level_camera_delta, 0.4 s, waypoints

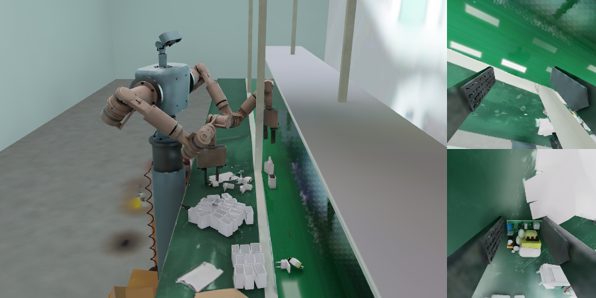R -61 857 1873, 0 100 1, 95 0 31, 51. L 266 743 2203, 6 100 -2, 37 -4 -93, 82. Camera 873, 0 34 94, 100 0 0

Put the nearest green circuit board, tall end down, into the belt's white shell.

R500500500500500500483
